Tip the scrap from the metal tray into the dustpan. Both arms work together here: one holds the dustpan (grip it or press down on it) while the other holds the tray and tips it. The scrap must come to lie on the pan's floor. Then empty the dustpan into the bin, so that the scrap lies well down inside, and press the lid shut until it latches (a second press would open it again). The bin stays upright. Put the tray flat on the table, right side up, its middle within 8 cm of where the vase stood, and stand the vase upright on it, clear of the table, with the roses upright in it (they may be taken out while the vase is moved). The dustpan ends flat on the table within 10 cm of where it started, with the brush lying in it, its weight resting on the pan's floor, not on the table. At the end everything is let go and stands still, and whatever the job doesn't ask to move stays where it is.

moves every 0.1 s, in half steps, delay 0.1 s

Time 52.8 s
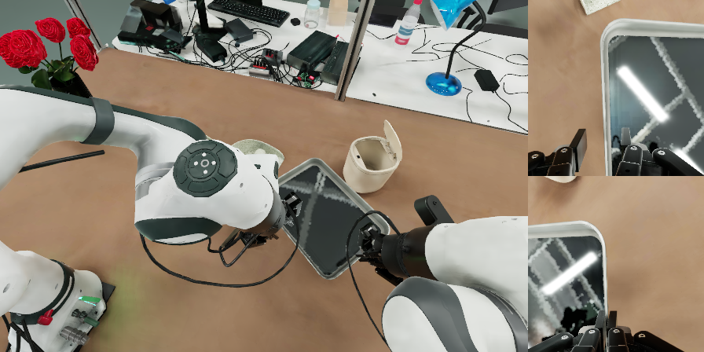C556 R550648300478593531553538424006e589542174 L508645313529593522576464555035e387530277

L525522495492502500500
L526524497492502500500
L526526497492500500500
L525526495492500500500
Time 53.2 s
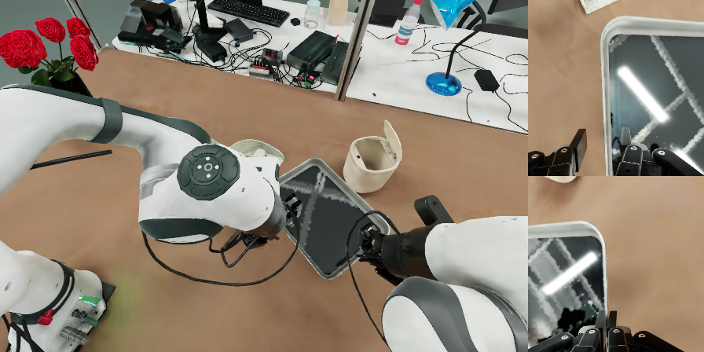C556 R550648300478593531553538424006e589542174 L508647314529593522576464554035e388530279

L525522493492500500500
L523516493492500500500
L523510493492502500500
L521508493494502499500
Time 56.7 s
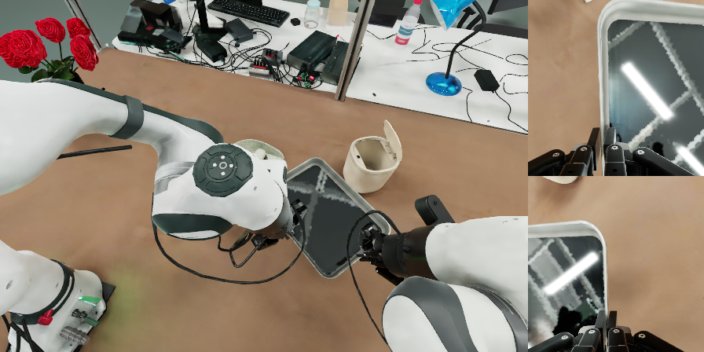C556 R550648300478593531553538425006e589542174 L512650313528594518576466555007e392531285

hold
hold
hold
hold
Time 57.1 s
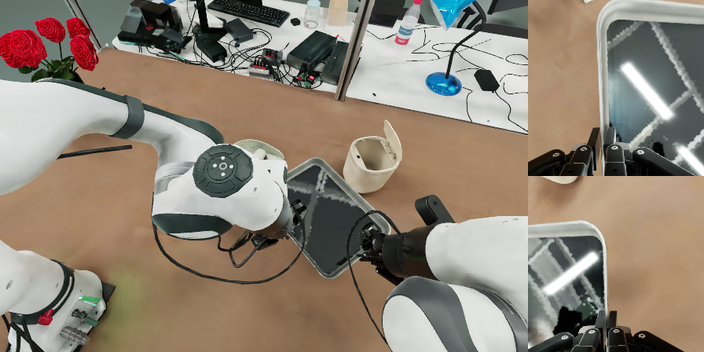C556 R550648300478593531553538425006e589542174 L512650313528594519576466555007e392531285

hold
hold
R498502498500500500525
R498502498500500500525
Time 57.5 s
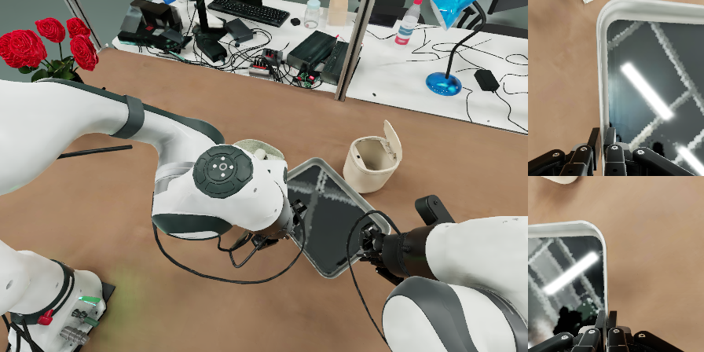C556 R550648300478593531553538425006e589542174 L512650313528594519576466555007e392531285

R498502498500500500524
R498502498500500500512
hold
hold
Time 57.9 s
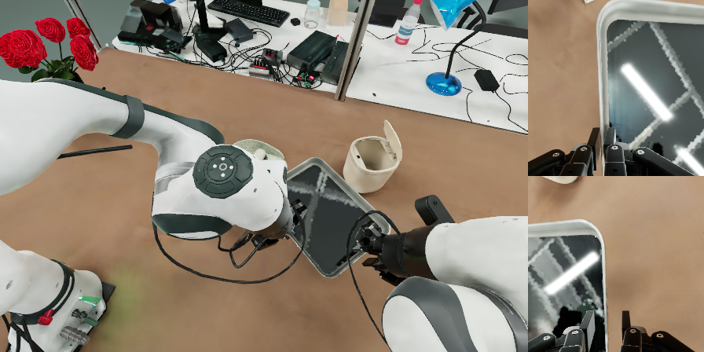C556 R550648300478593531554538425031e589543173 L512650313528594519576466555007e392531285

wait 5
R507476492
R511454485
R525434491500496500470
R538422498500492498470
R559432526499484494471
R572446550498476490487
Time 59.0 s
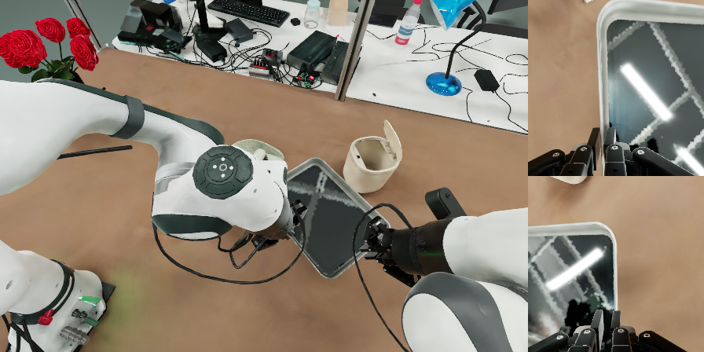C556 R551639299475592531555540426007e591544169 L512650313528594519576466555007e392531285

R577460576496468491500 L465496528498496500493
R579470594492464491500 L432496553497494503493
R578478606489462494500 L386494588497492505493
R573482613487460499500 L351490609499488506493
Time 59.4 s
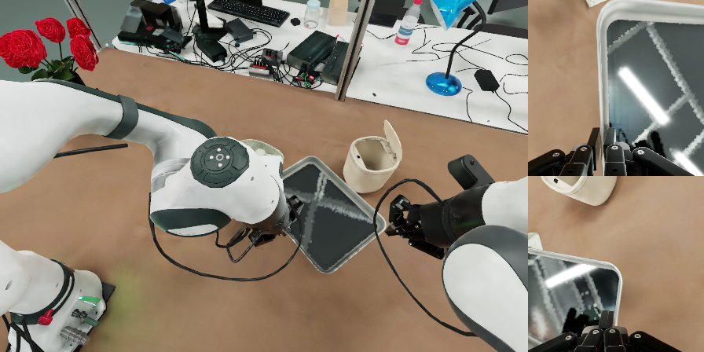C556 R562631308477592531567538436000e591542174 L508650317527595517575468558007e390531284

R568486618486460501500 L333484617499486506493
R566490619486458503500 L326482613497486507493
R561496622486458503500 L327482608497488507493
R559500624488458502500 L328486604495488505493
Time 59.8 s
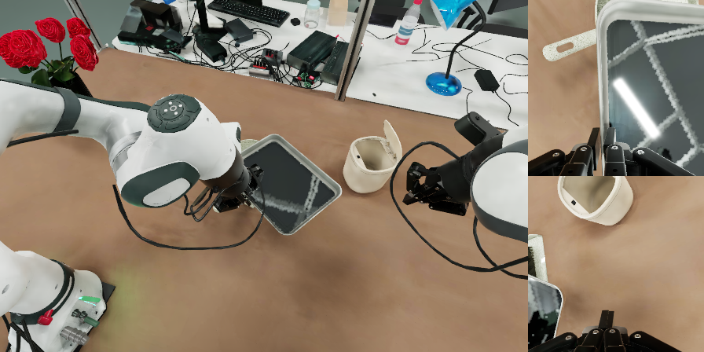C556 R573627324476594524579534449000e597534193 L486649336522596518572472563007e381530276

R556506627488458502500 L331488599493488506493
R552510630491458504500 L333492599491488506493
R551512634491460506500 L328494585490488508493
R551512636491460506500 L325496572488486509493
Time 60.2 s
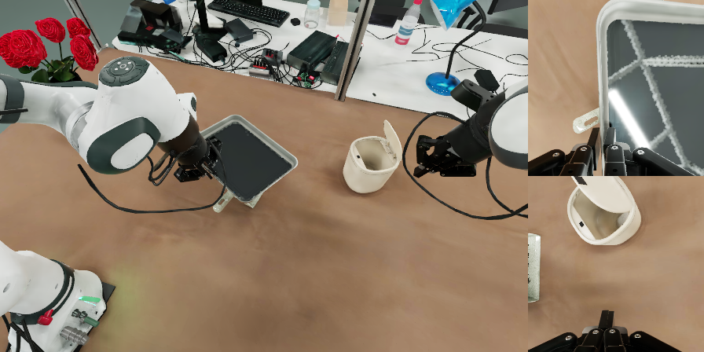C556 R582626340476596517589529465000e613531215 L461647354517597517568476569007e373530271

R554514638491460506500 L315496545484486512493
R558516639491460506500 L307498525483486514493
R560520639491460506500 L299496508481486516493
R560526639491462504500 L296496500479484517493
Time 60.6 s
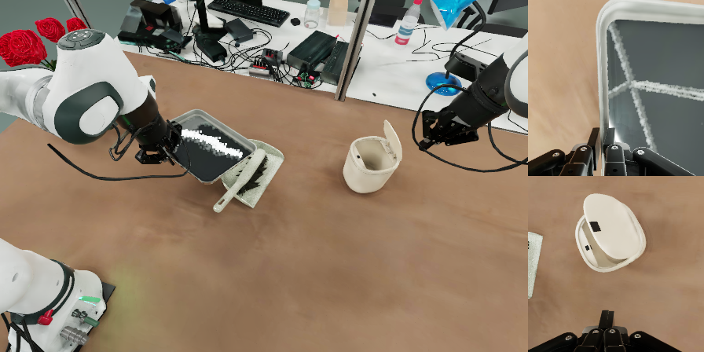C556 R589625357474596510595527483000e631537236 L435647363510599509562487577007e370531267

R560530639492462502500 L295498496479484517493
R562534638492464500500 L295500496481484516493
R544544620493464497500 L299510496484484514493
R528554602493466497500 L304520492488484509493
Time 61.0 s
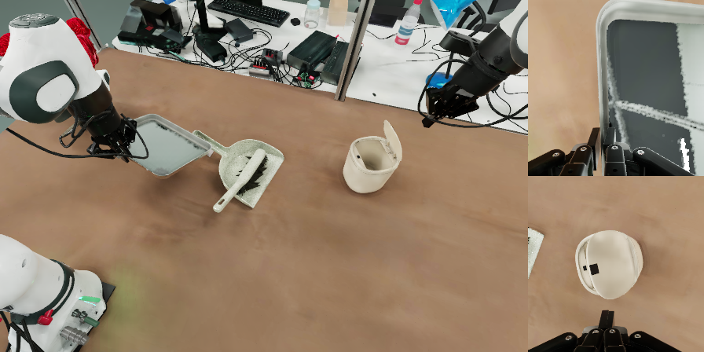C556 R596624373473596502596527502000e639549255 L404647364500600499554501584007e369533261

R505562573493472497500 L308532490493484504493
R492566549495478497500 L311542487498482500493
R503560532495486495500 L316550492503482497493
R519550523497494495500 L320558501511484496493
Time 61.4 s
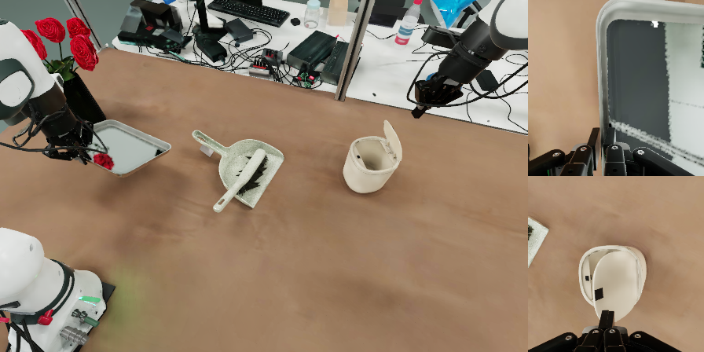C556 R592627381472596497595528517000e637562267 L375651365498600495544505590007e370533260

R532542518497498495500 L326570516519486492493
R540540516497500495500 L330582528525488491493
R540542514497500495500 L331594542529492490493
R538544514497500495500 L332604548530492489493
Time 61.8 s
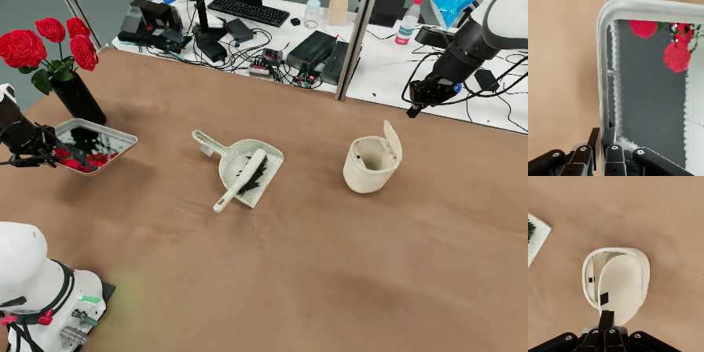C556 R591627382472596496594528519000e635564269 L349659368503600508536491593007e370532264

R535546513497500495500 L360594542525494491493
R535546513497502495500 L383582537517494492493
R535546513497502495500 L404566539513496495493
R535546513497502495500 L413556543514498497493
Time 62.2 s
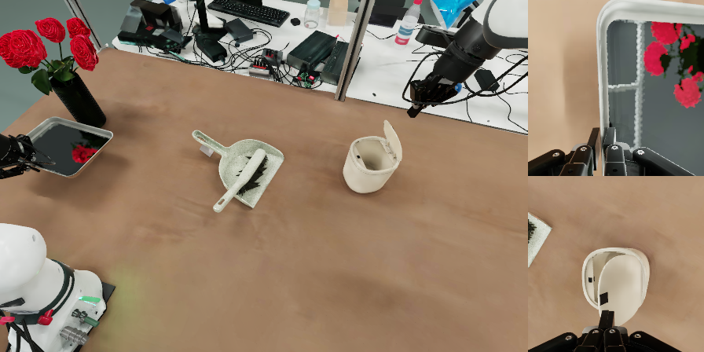C556 R591627382472596496594528519000e635564269 L329670373509597524530474592007e362530281

R535546513497502495500 L422548537512498499493
R535546513497502495500 L426542528509498504493
R529542512 L431538523507498505493
R519528510 L435536520507498503493
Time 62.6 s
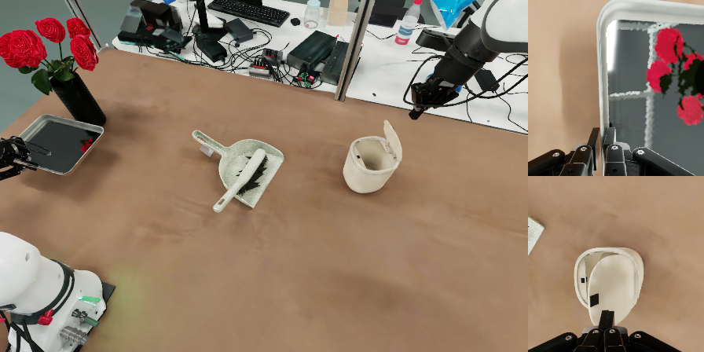C556 R594630383474597496595526519000e636565269 L320676378512594532527466590007e360531296

R508512507 L451528512
R503498503 L465520507
R498492500 L478514503
R498488498 L486508501
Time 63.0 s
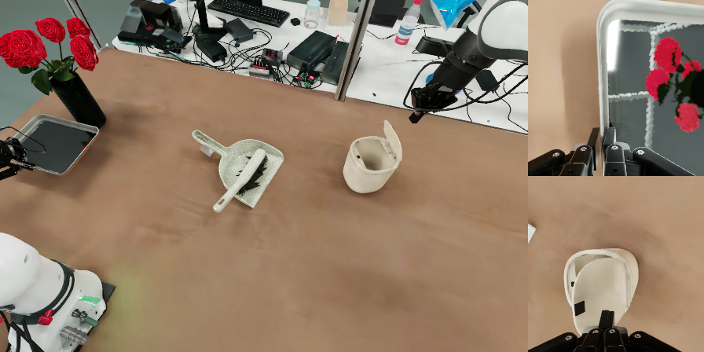C556 R596634384474596495595526517000e636567271 L314679381511593534527465589007e363532306

R497490497 L489506498
R497492497 L491506498
R495492495 L491506498
R495492495 L491506498
R495492495 L489506496
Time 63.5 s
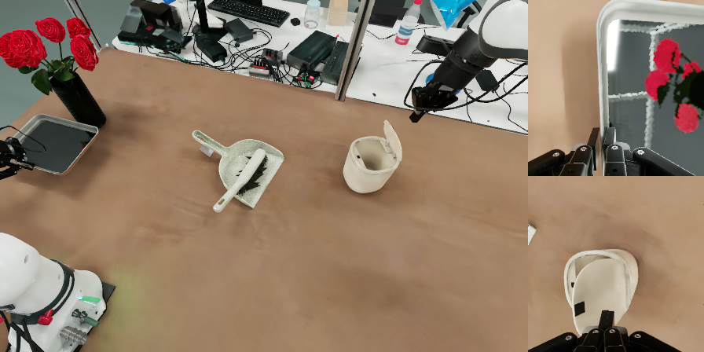C556 R596633385474596495595526517000e636567271 L314679381511593534527464589007e363533307

R497492495 L489506496
R497492495 L491504498
R497492495 L494502499
R497492495 L496502499
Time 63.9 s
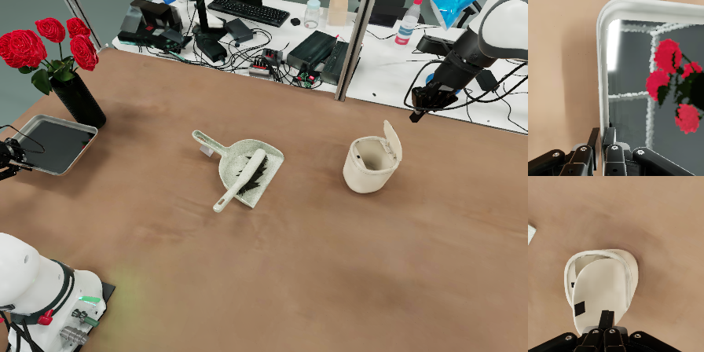C556 R596633385474596495595526517000e636567271 L313680381511593535527464589007e363533308

R497492495
R497492497
R499494496 L498502498
R502496498 L498502498
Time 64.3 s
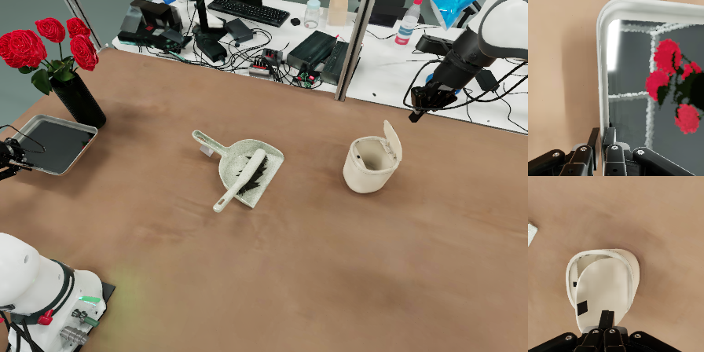C556 R595633384474596495595527518000e636567271 L313680381511593535527464589007e363533308

R502496498 L498502498
R502496498
R502496498
R502496498
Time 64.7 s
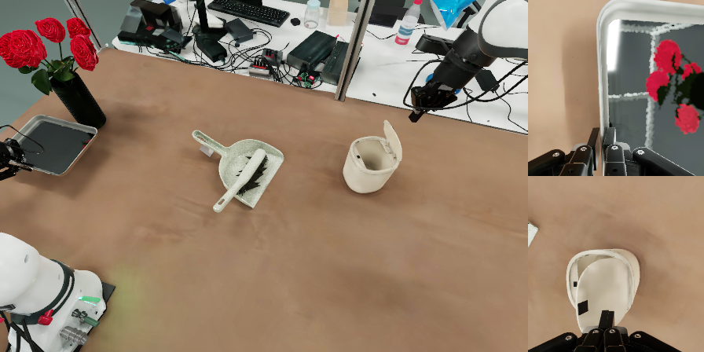C556 R595633384474596495595527518000e636567271 L313680380511593535527464589007e363533309

R502498498
R502498498
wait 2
R493512495 L500514500
R484526493 L500528498
R470542492 L499544494498502498493
R460556492 L496558493
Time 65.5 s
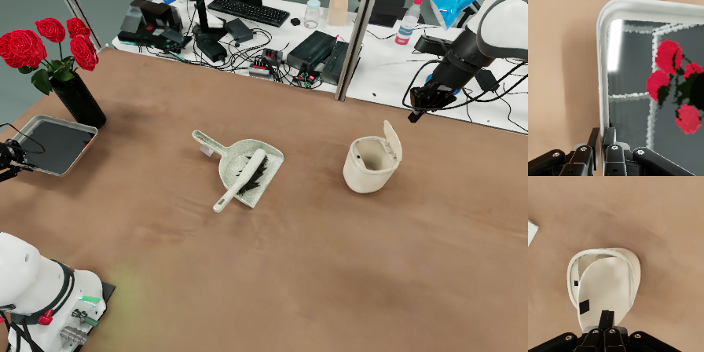C556 R594634384474596494595527519000e636567271 L313682381512593536527462589007e364534311

R449558492 L494560493
R445556491 L492560493
R443552492502506498500 L493550495
R441550492502508498500 L493540497
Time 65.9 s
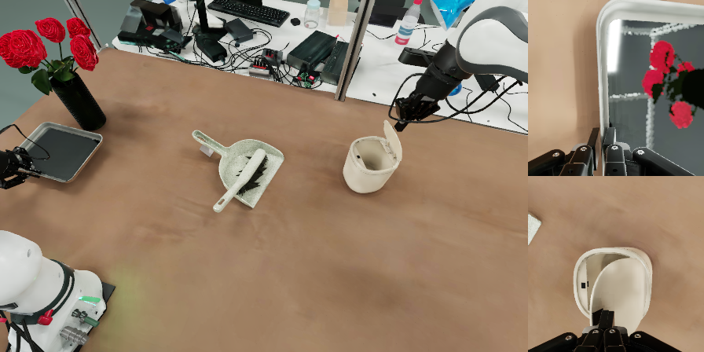C556 R586640382474596494594527521000e635567271 L314690380513593535527463589007e365538321

R443554492500508498500 L493528497
R445558493500508498500 L493518497
R452564494500508498500 L493508497
R456572497502510500500 L495502497
